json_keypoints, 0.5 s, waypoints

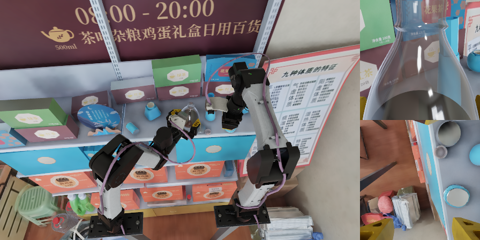R 296 -206 201, 11 19 -98, 98 -19 7, 47. L 380 -71 120, 80 -60 2, -60 -80 -5, 86. Camera -153 -19 867, 57 -2 -82, -7 -100 -3
{"right": {"points": [282.9, -229.0, 317.8, 263.4, -199.6, 198.3, 329.0, -212.4, 203.3]}, "left": {"points": [284.3, 0.9, 117.4, 348.7, -113.3, 117.5, 411.9, -28.7, 122.5]}}

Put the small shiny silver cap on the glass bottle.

{"right": {"points": [276.7, -227.0, 327.9, 260.7, -193.9, 208.8, 326.5, -207.3, 215.4]}, "left": {"points": [371.7, 27.7, 99.7, 424.5, -84.8, 104.3, 474.1, -42.8, 103.9]}}
